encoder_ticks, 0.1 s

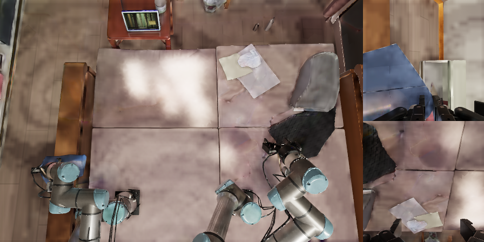R joints 46 -127 110 -96 -69 -42, 378 -418 441, 51 0 -86, -3 100 -2, 88. L joints 88 -127 125 -85 -40 -2, 238 696 347, -1 77 -63, 2 63 77, 14. Camera 309 24 1387, 16 -1 -99, 0 -100 1
2567,601,3299,960,1262,1569,88,3051,602,3474,1076,1597,2022,14

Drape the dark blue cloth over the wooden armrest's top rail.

2567,601,3299,960,1262,1569,88,3187,715,3408,1032,1452,2164,0
